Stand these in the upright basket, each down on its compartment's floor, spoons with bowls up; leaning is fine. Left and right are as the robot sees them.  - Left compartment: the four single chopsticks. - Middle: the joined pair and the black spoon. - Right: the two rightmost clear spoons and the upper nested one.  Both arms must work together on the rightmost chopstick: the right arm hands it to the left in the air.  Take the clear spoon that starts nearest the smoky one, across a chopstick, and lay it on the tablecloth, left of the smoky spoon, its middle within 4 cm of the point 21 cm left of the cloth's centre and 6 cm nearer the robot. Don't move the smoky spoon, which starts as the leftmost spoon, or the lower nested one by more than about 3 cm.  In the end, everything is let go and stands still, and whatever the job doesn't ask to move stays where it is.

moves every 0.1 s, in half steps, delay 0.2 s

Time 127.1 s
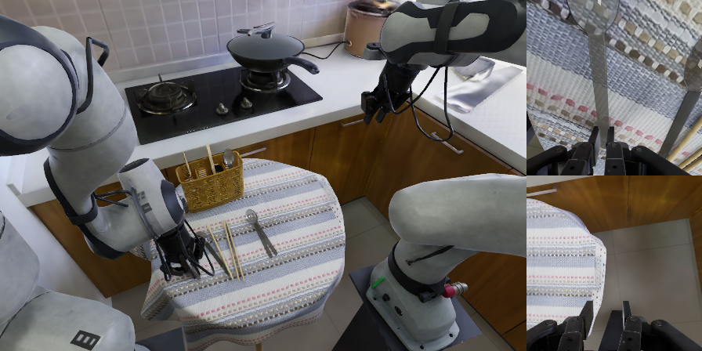C547 R574628419488599512595507531035e595537293 L453700340526594477567500575011e433533306

L500498500500500500517
L500498500500500500506
hold
hold
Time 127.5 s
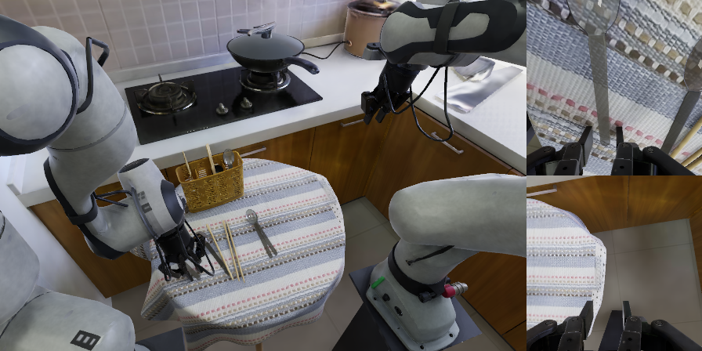C547 R574628419488599512595507531035e595537293 L452700340526594477567500575028e433533306

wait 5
L501476498
L501454498
L501416503502502501500
L503382503
L505364526512508507500
L503362544523512513500
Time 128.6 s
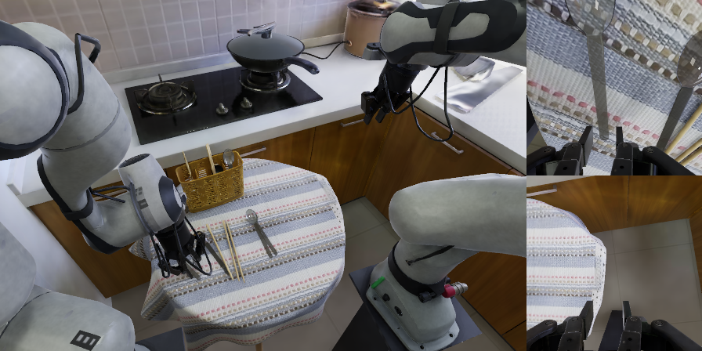C547 R574628419488599512595507531035e595537293 L453697341525594476567501574028e432532304

L500388558529518519500
L501418565531520525500
L497452548522516521500
L499478559523518524500
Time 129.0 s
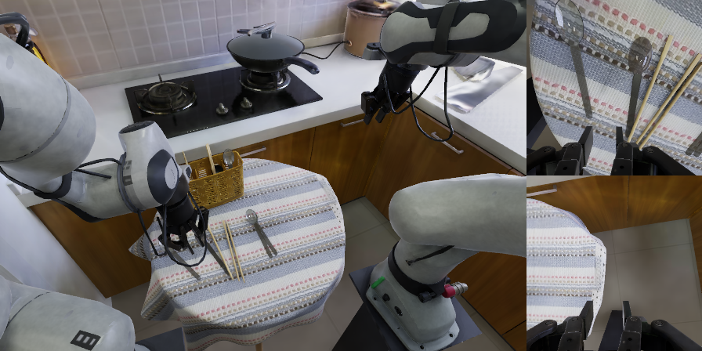C547 R574628419488599512595507531035e595537293 L455678350519597485573497568028e428528282

L498494578527520525500
L499500566522516521500
L504520570521516519500
L506540575523518519500
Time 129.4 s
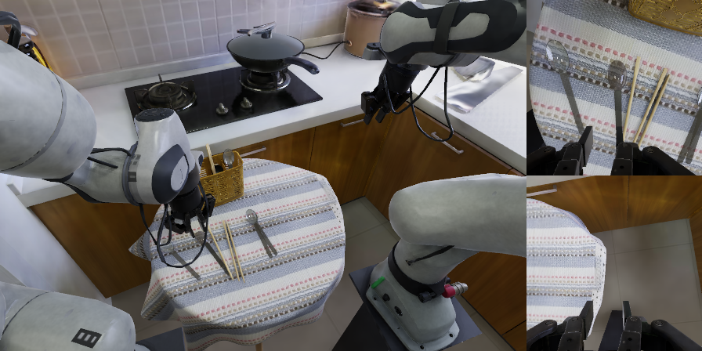C547 R574628419488599512595507531035e595537293 L456673359507600497580496560028e429528278

L506544570519516518500
L511558562516512515500
L514560554511510511500
L514558548510508508500
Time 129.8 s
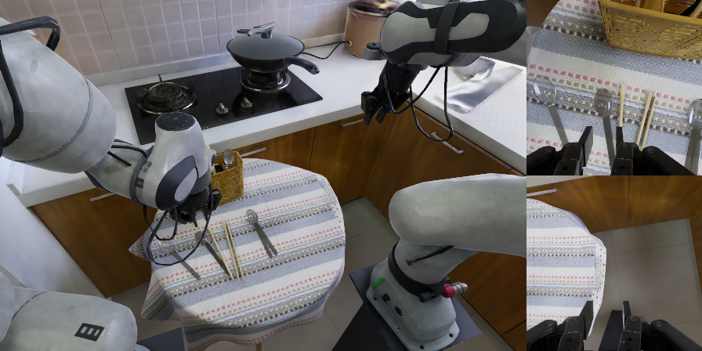C547 R574628419488599512595507531035e595537293 L456676368497600509586498551028e431528285

L513550539507506505500
L513544528
L510536519
L505530515
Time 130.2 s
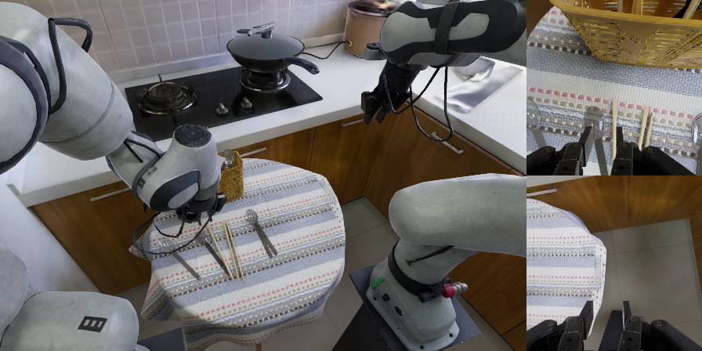C547 R574628419488599512595507531035e595537293 L457684374492599514588501547028e432530298

L502526511
L502522511
L503522510
L505522508
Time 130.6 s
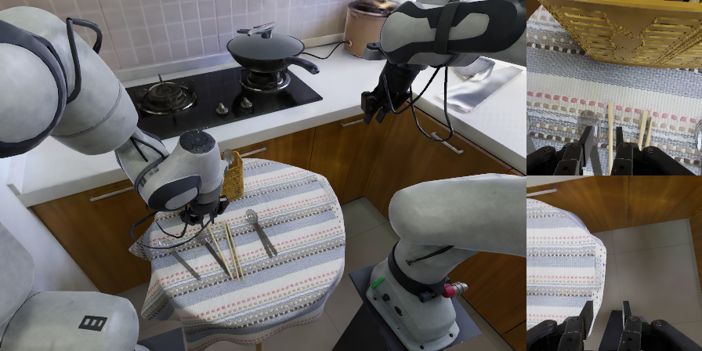C547 R574628419488599512595507531035e595537293 L457688375491599514588501547028e431532305

L506520507
L508516507
L508512507
L508506507
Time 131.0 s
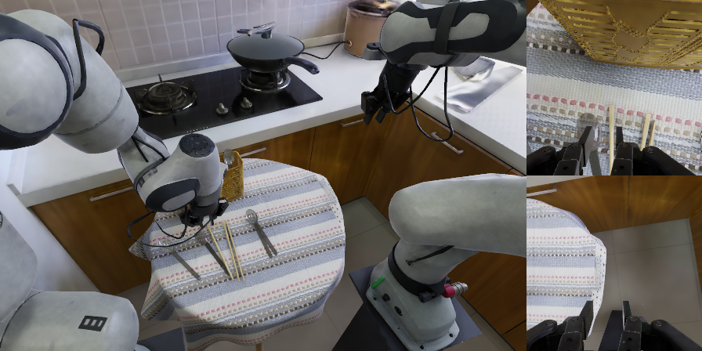C547 R574628419488599512595507531035e595537293 L457690375491599514588501547028e431533308

L509504505
L509504505
L509504505
L507504505
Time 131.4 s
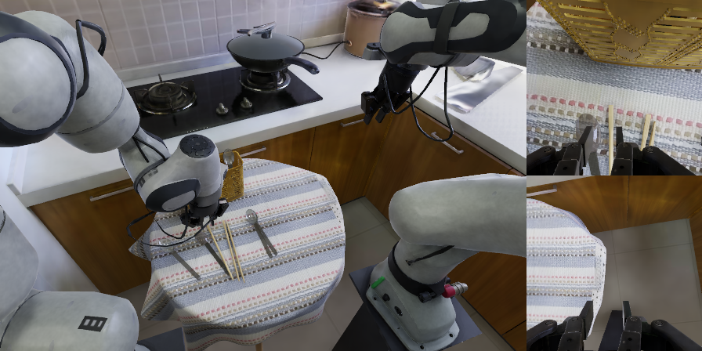C547 R574628419488599512595507531035e595537293 L457691375492599514588501547028e431534309

L507504505
L507504505
L507504505
L507504505
L507504505
L505502504
L503502503
hold
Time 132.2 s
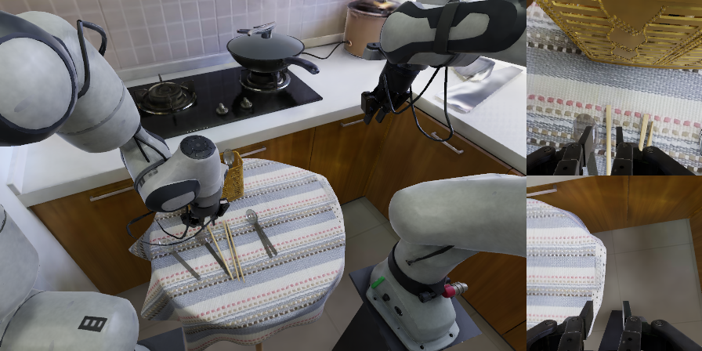C547 R574628419488599512595507531035e595537293 L458691376492599515588500547028e431534309

hold
hold
hold
L494502515506502502487
L487506529511502504487
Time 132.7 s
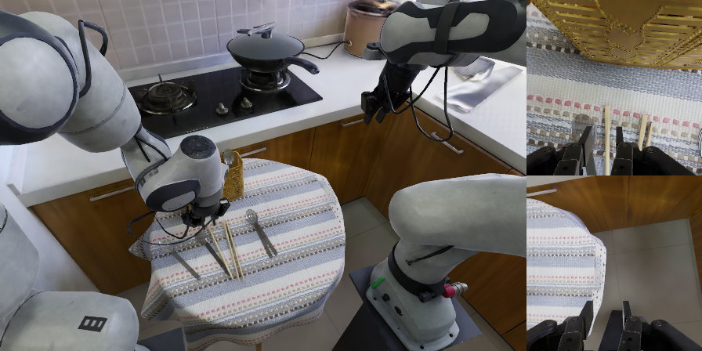C547 R574628419488599512595507531035e595537293 L458691376492599515588500547028e431534310

L490520526509500504488
L496530518
L504528508
L505528504
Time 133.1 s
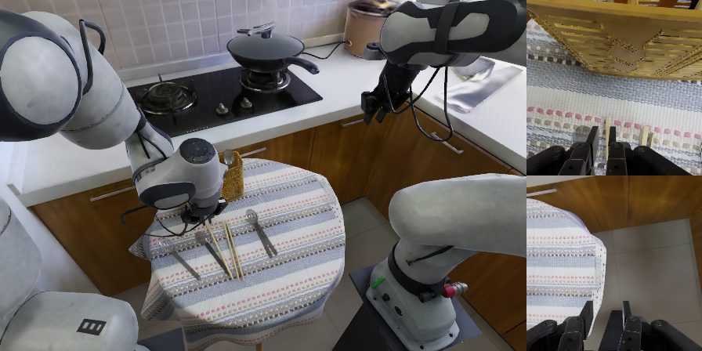C547 R574628419488599512595507531035e595537293 L456692379490598520589499546015e431535312

L505524504
L503520503
L503518503
L503516503
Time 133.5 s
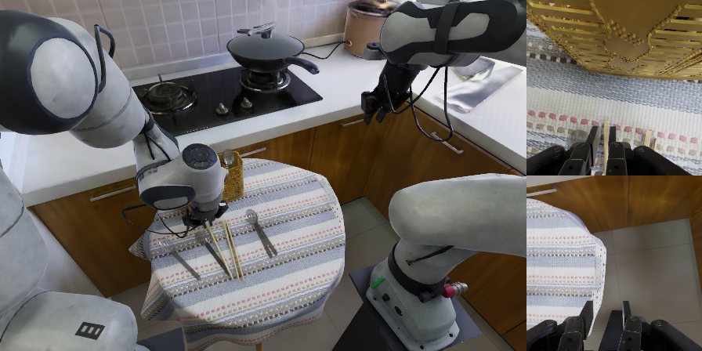C547 R574628419488599512595507531035e595537293 L456697379490598520589500546015e431537317

L503514503
L503512503
L503508503
L503506503
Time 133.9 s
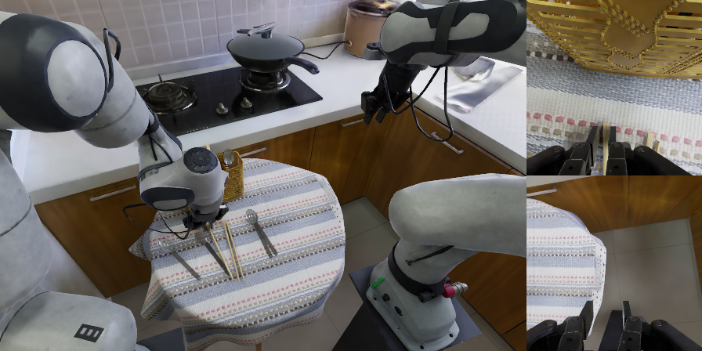C547 R574628419488599512595507531035e595537293 L456699379490598520589500546015e432539319

L503502503
hold
hold
hold
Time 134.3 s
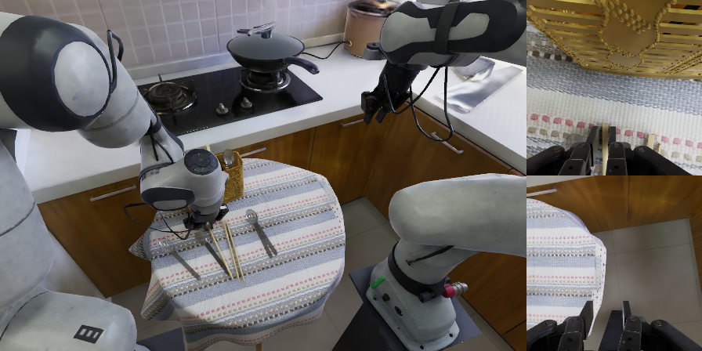C547 R574628419488599512595507531035e595537293 L456700379490598520589500546015e432540320

L502502501500500500485
L502502501500500500485
L502502501500500500486
L500502500500500500495
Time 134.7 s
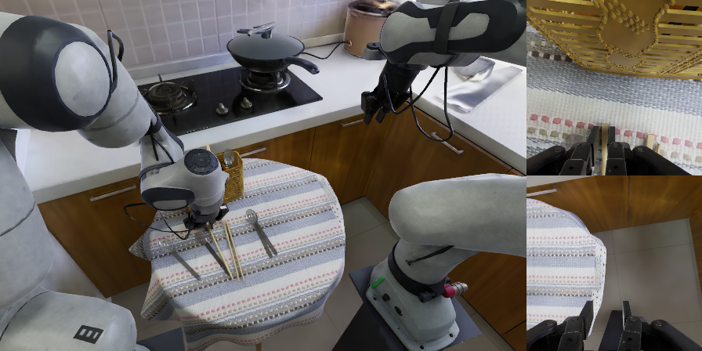C547 R574628419488599512595507531035e595537293 L456700380490598520589499546009e432540321

L500502500500500500495
L501502498500500500495
hold
hold
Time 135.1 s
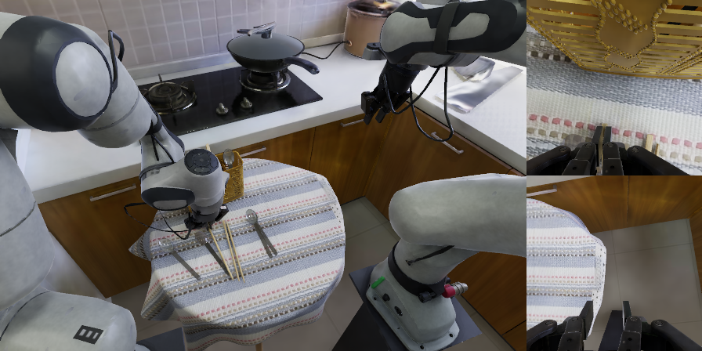C547 R574628419488599512595507531035e595537293 L456700380490598520589499546005e432540321

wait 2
L501488498
L501472496
L506446485503500503495
L508420473506502507495
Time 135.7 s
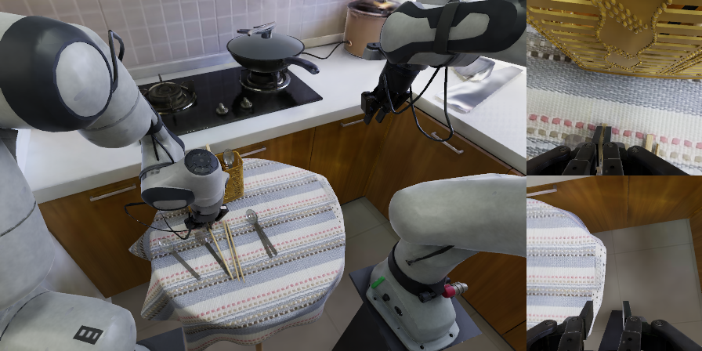C547 R574628419488599512595507531035e595537293 L456700380490597520589499546005e433539320

L496386482519502518495
L479360492530502528495
L469344503540500536495
L469338510545500538495
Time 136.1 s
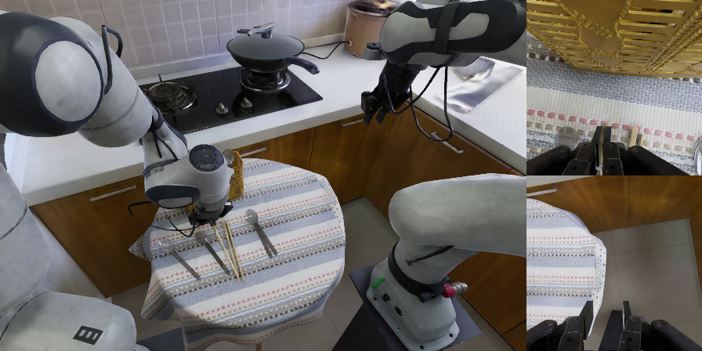C547 R574628419488599512595507531035e595537293 L460694380489597524589499546005e433536314

L468340511549498540495
L466346511547498539495
L463352512547498539495
L463356514547498539495
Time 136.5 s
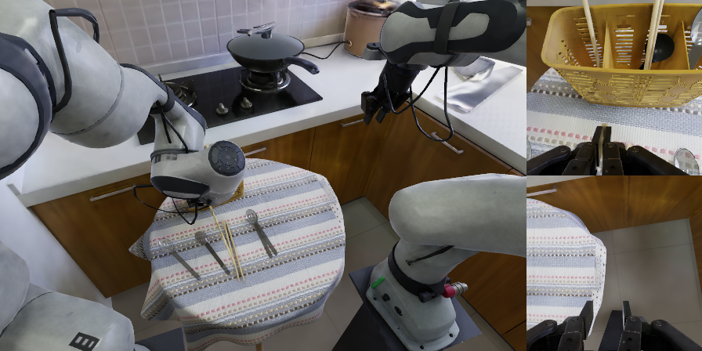C547 R574628419488599512595507531035e595537293 L459673385474586543589504546005e433530296

L462356516547498539495
L463358514545498538495
L465356514545498538495
L466354517547498539495
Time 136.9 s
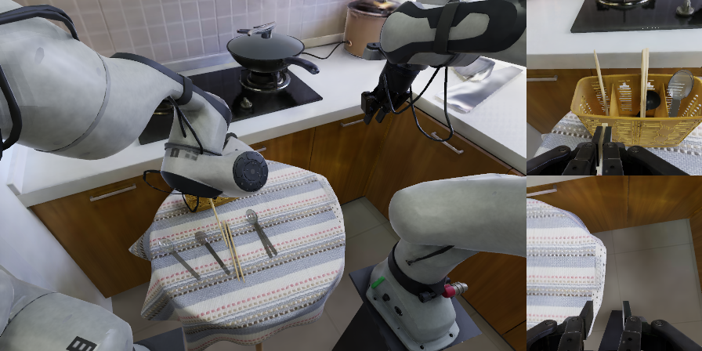C547 R574628419488599512595507531035e595537293 L457654390460568561588509547005e433528283

L467352520547498539495
L471352521547498539495
L474354524545498538495
L474356524545498538495
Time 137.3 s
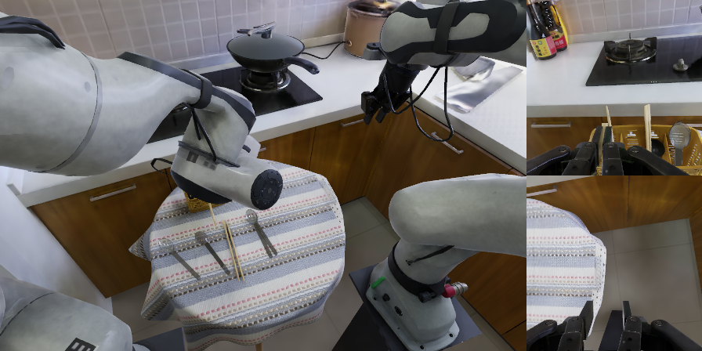C547 R574628419488599512595507531035e595537293 L455635394450544574586514549005e432528276

L468370535545496538495
L462382545545496538495
L459426547534494530495
L462470543520494520495
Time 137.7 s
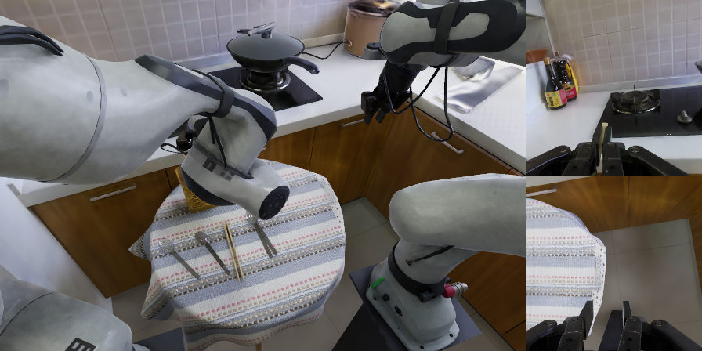C547 R574628419488599512595507531035e595537293 L453615400446515583584517552005e433528274

L468498539510492512495
L473504533507492511495
L476502525507492509495
L479496516505494508495
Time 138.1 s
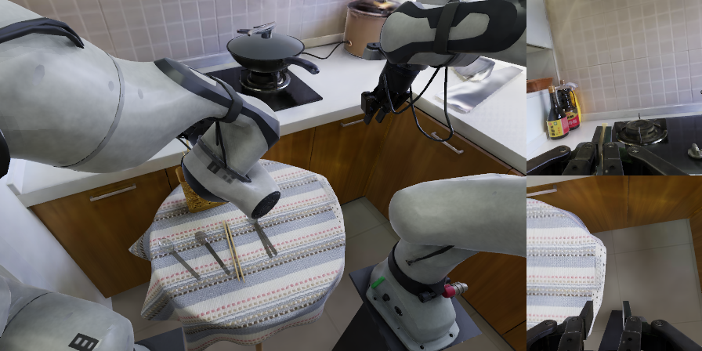C547 R574628419488599512595507531035e595537293 L449610407445501584582518554005e435528280

L479494511504494508495
L479492511504494508495
L477490511505494508495
L474492512505494508495
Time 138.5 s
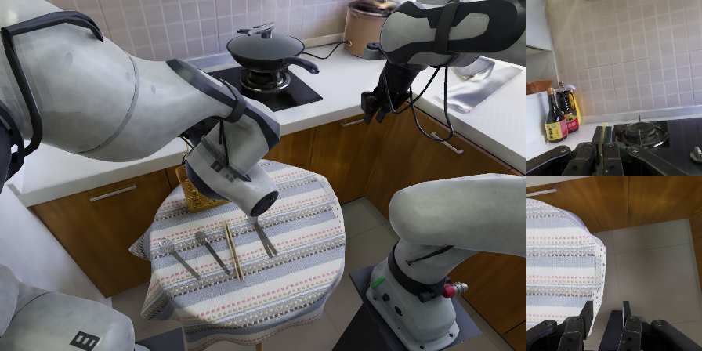C547 R574628419488599512595507531035e595537293 L449611410445498584582518554005e436529285

L476494508504492508495
L477494504502492507495
L480492503502492505495
L483488500502494505495
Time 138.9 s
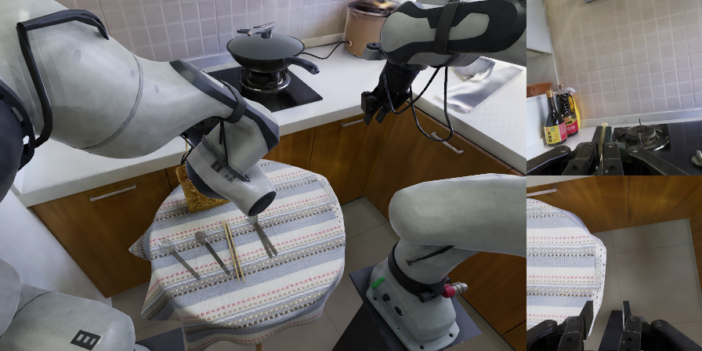C547 R574628419488599512595507531035e595537293 L448612412445496584582518554005e437529288

L481488499502494505495
L480488497502494505495
L480488497502494505495
L480488497502494507495
L480488497502494507495
L480488497502494507495
L478488496502492507495
L478488496502492507495
L478490496502492507495
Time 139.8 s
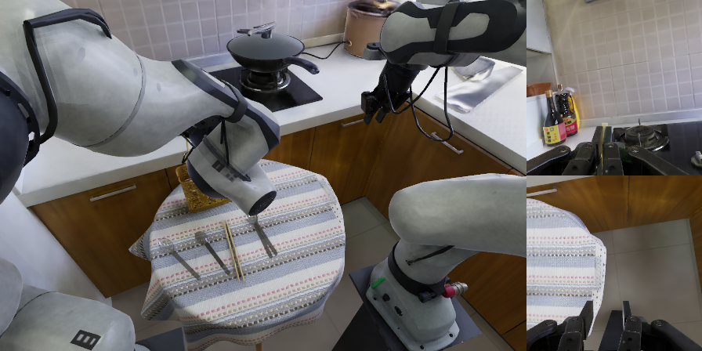C547 R574628419488599512595507531035e595537293 L448612412445496584582518554005e437529289

L480490497500494506495
L480490497500494504495
L480488497500494504495
L480488497500494504495
L480488497500494504495
L480490497500494504495
L480490497500494504495
L482490496500494504495
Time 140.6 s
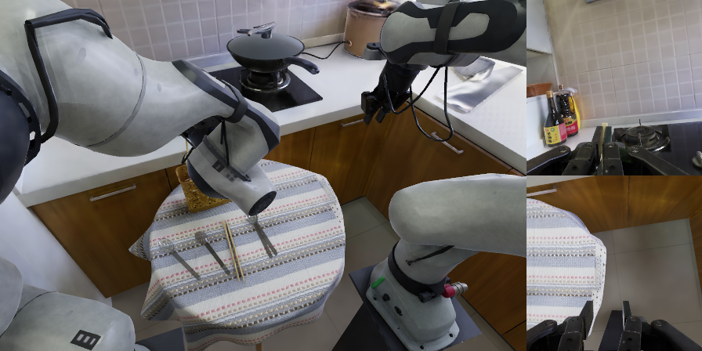C547 R574628419488599512595507531035e595537293 L448612412445496583582518555005e437529289

L487490495500494504495
L489490496500496504495
L489490496500496504495
L489490496500496504495
L489490496500496504495
L489490496500496504495
L489490496500496504495
L493492495500496504495
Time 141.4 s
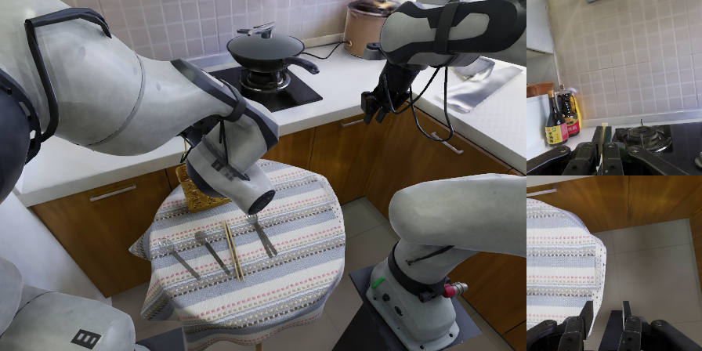C547 R574628419488599512595507531035e595537293 L446612413444496583581518556005e437529289

L498494495
L500524496
L500554496
L500584494
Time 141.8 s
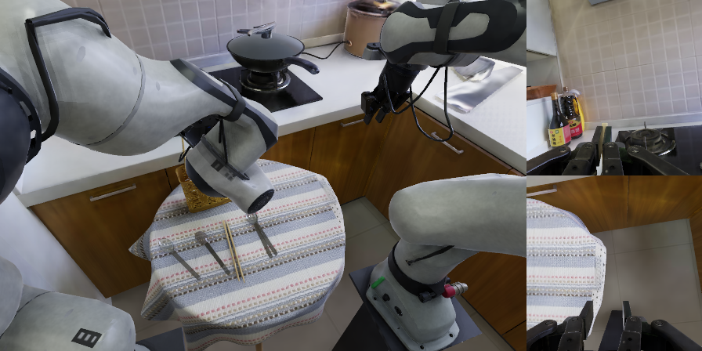C547 R574628419488599512595507531035e595537293 L445611413443494582580518557005e437529290

L502606494
L503602497
L507602498
L511600500
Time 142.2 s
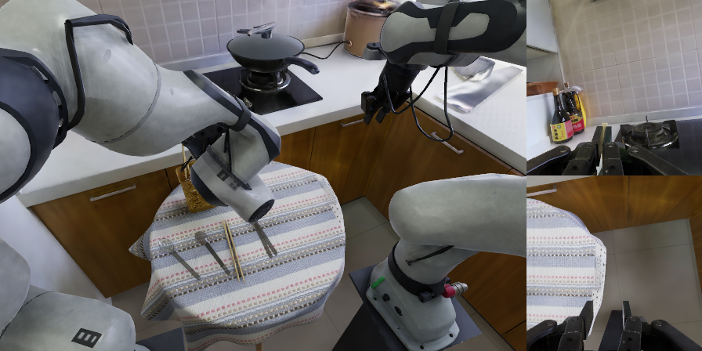C547 R574628419488599512595507531035e595537293 L445620411442494581579520558005e438531297

L513588500
L515586499
L513580500
L511570500
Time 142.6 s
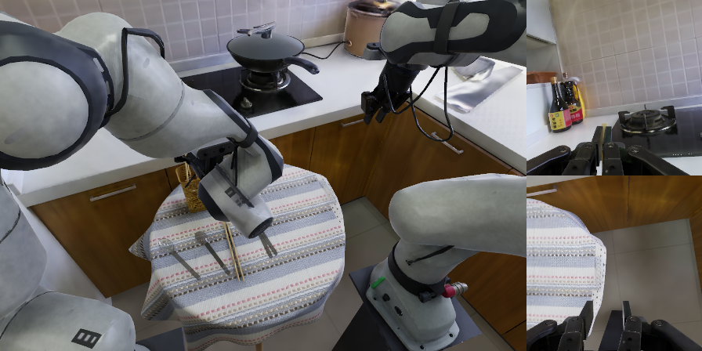C547 R574628419488599512595507531035e595537293 L444632411442495582579520557005e441535309

L508560501
L506542502
L504534500
L503528499
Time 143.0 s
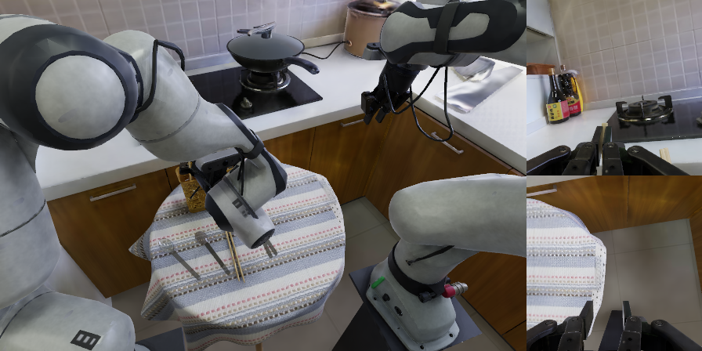C547 R574628419488599512595507531035e595537293 L445643410442495582579520557005e443541320

L503524497
L503518497
L503518497
L503520497
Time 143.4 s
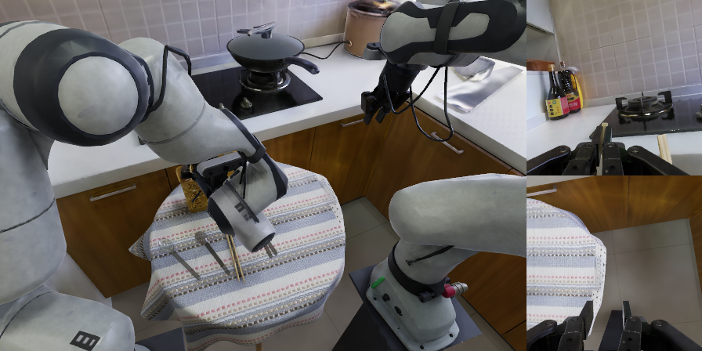C547 R574628419488599512595507531035e595537293 L445647410442495581579520558005e444544323

L503522497
L504524495e503520527
L503520497e502518524
L503516497
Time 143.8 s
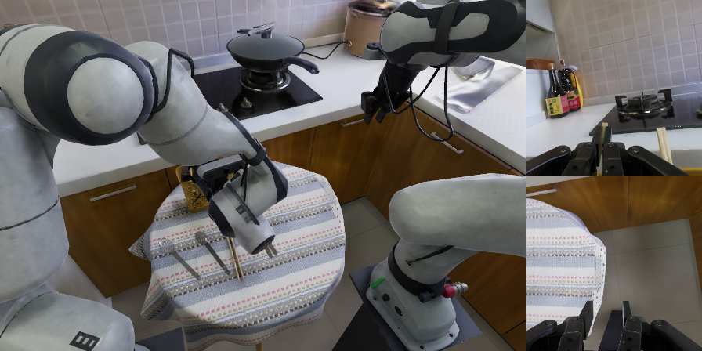C547 R574628419488599512595507531035e595537293 L445649410442495581579520558005e445545325

L503512499500502500514
L503508499501502498513
L501504498503502499513
L501504498
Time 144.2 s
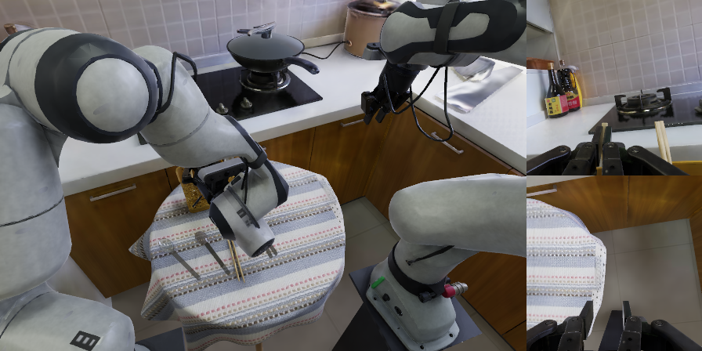C547 R574628419488599512595507531035e595537293 L445651410442495582579520557011e445546327

L501504498
L501506496
L501506496
L501506496
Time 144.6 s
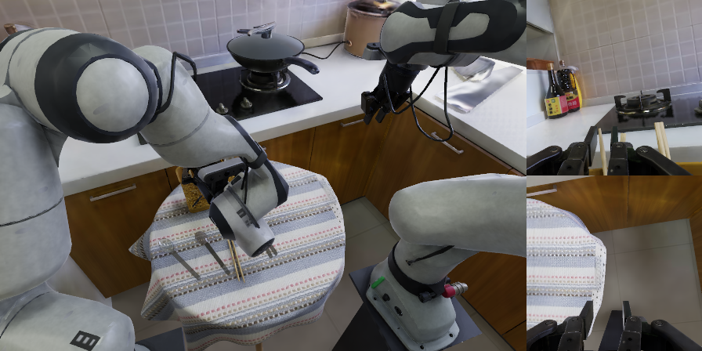C547 R574628419488599512595507531035e595537293 L446650410443494582579520557018e445546327

L501506496
L501506498
L499504497
L499504497
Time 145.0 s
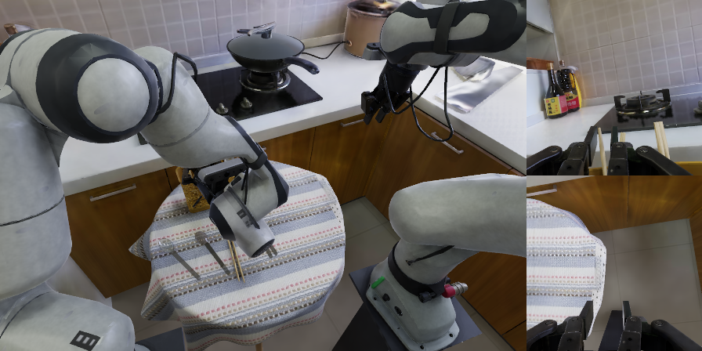C547 R574628419488599512595507531035e595537293 L446651410443494582580520557018e445547327

hold
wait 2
L510486485
L519474471
L533472446491500495500
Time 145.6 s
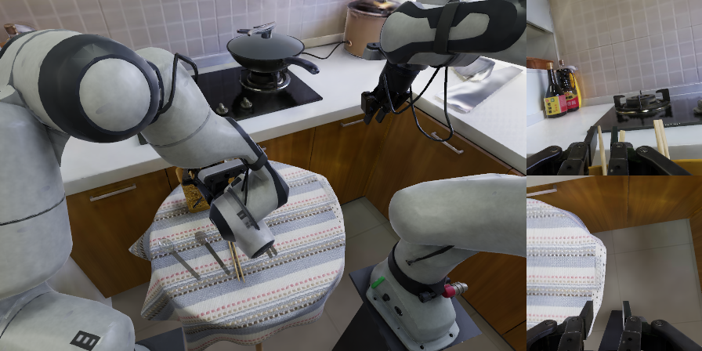C547 R574628419488599512595507531035e595537293 L446651409443494582580519557018e445547327

L539472425480500490500
L531470428480500490500
L524484430469502486500
L516502434462504481500
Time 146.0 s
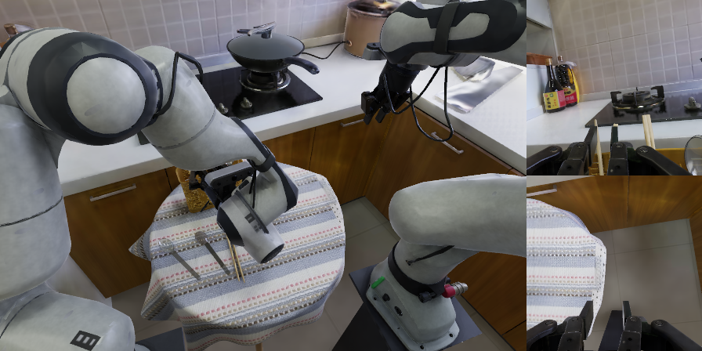C547 R574628419488599512595507531035e595537293 L453651404443499582581518556018e446545324

L512522434453504476500
L512526434452504473500
L512530434452504473500
L514530435454506474500
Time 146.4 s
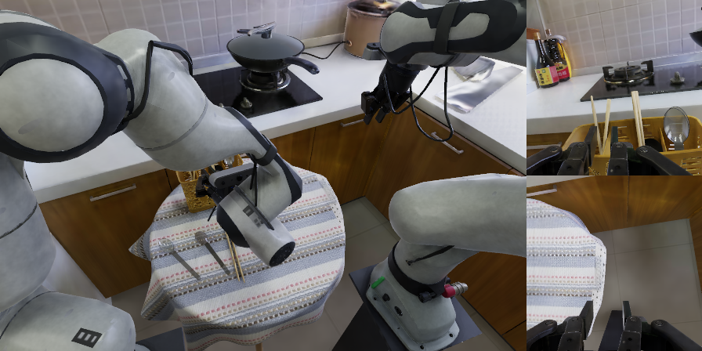C547 R574628419488599512595507531035e595537293 L459655396447521582584518550018e444538313

L516534442454506474500
L514538445452506473500
L513542454453506472500
L512544462453504472500
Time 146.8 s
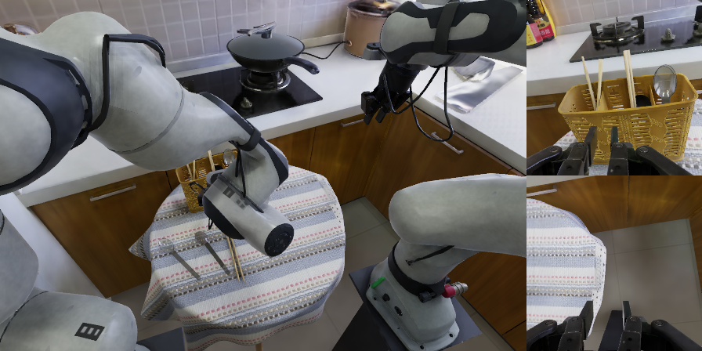C547 R574628419488599512595507531035e595537293 L463663389454548575588517544018e440532301

L508546473454504470500
L508550479454504470500
L507554492453504467500
L508558501453504467500
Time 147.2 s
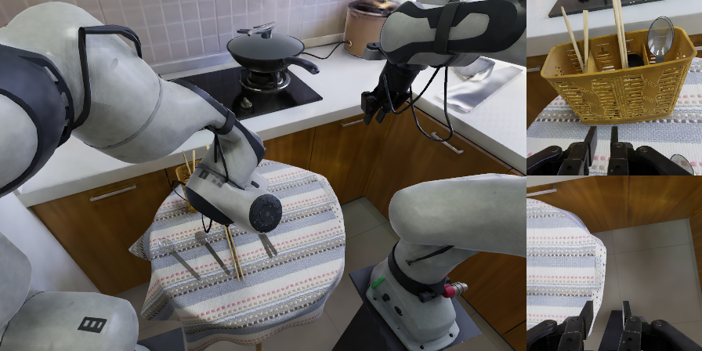C547 R574628419488599512595507531035e595537293 L465672384464570561592514537018e437531298

L512560509454506468500
L518558515460506470500
L523554519465504474500
L526538516475504480500
